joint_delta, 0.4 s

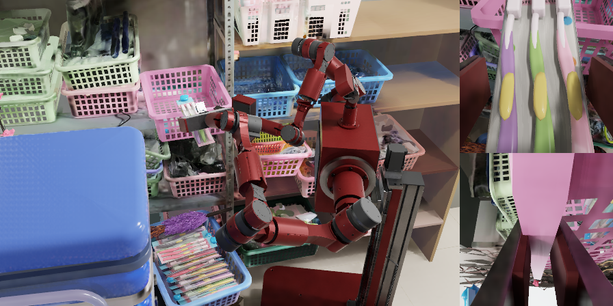R joints 51 124 135 91 77 -88 50, 460 -57 1123, 91 -42 0, -1 0 -100, 11. L joints -39 56 -1 -103 -106 43 -23, 504 116 1185, 47 -75 -46, -84 -53 1, 56. Camera 191 1491 2012, 12 -82 -56, -99 -14 0

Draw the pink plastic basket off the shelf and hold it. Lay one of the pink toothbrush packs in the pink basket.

R500500500500500500500489 L471639542586537494413459
